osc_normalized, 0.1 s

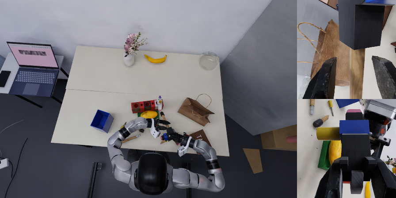R 206 -107 185, 33 89 -32, 41 17 90, 26. L 264 -83 155, 3 -96 -28, -54 22 -81, 38. Camera 66 27 1124, 35 2 -93, 8 -100 1

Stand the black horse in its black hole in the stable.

[0.000, 0.000, 0.000, 0.000, 0.000, 0.000, 1.00, -0.001, 0.000, -0.002, 0.000, 0.000, 0.000, 0.07]
